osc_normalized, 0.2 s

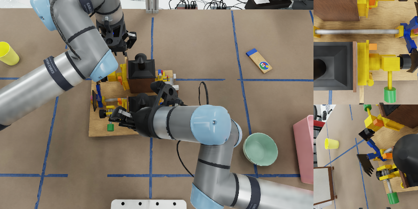R 348 92 226, 21 73 -64, -19 -62 -76, 37. L 616 108 182, 2 1 -100, -5 100 0, 26. Camera 187 -18 796, 35 -1 -94, 0 -100 1

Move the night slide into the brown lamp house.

[0.000, 0.000, 0.000, 0.000, 0.000, 0.000, 0.15, 0.013, -0.005, -0.001, 0.003, 0.007, -0.004, 0.41]
